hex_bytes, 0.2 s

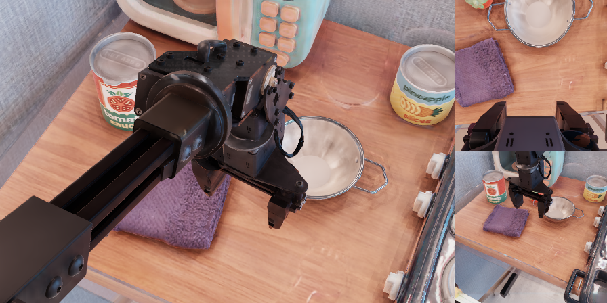R 16 489 287, 4 100 5, 86 -1 -52, 52. Camera 599, 0 83 56, 100 0 0

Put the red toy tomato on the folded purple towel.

93F79A8157F77FB69D000
